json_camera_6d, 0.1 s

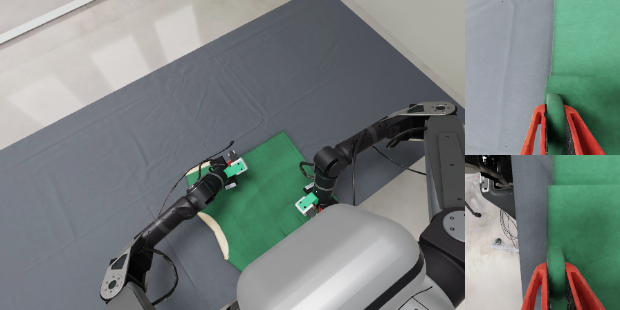R 284 179 867, 8 70 71, -49 -59 64, 11. L -2 32 926, 38 -35 86, 50 86 12, 12. Camera 926, 0 -33 -94
{"right": {"position": [0.284, 0.179, 0.867], "rotation": [-0.868, 0.395, -0.300, -0.490, -0.590, 0.642], "gripper": 0.011}, "left": {"position": [-0.002, 0.032, 0.926], "rotation": [0.775, -0.386, -0.501, 0.504, 0.855, 0.121], "gripper": 0.012}}

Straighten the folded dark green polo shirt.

{"right": {"position": [0.286, 0.189, 0.865], "rotation": [-0.887, 0.355, -0.295, -0.458, -0.607, 0.649], "gripper": 0.000}, "left": {"position": [0.014, 0.023, 0.928], "rotation": [0.784, -0.343, -0.517, 0.469, 0.873, 0.132], "gripper": 0.000}}
